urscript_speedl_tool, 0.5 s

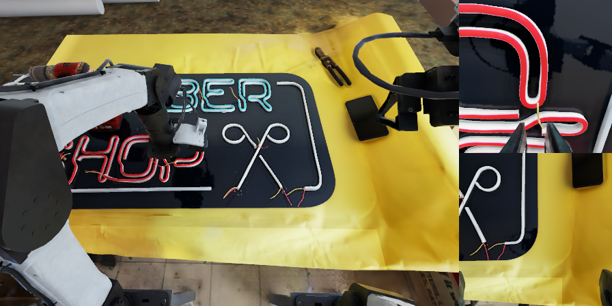R 272 251 216, 0 89 46, 100 0 0, 98. L -158 506 301, 0 100 0, 8 0 -100, 16. Camera 566, -1 86 52, 100 1 0

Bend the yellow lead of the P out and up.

speedl(in_tool([0.000, 0.000, 0.000, 0.00, 0.00, 0.00]), a=5) # right
rq_move(0) # right
speedl(in_tool([0.001, -0.001, 0.034, 0.00, 0.00, 0.00]), a=5) # left
rq_move(213) # left
